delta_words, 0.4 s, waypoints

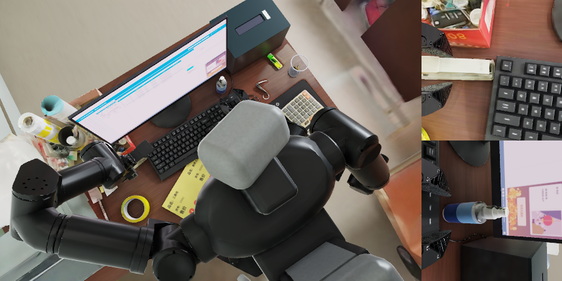R 68 1184 396, -49 44 75, 84 1 55, 55. L -319 1200 105, -9 99 12, 63 15 -76, 40. Camera 1232, 0 98 17, 100 0 0

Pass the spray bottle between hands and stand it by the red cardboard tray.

R left 15 down 14 away 24 tipaway 0 open 1 L left 2 up 2 tipnear 4 tipright 3 open 1
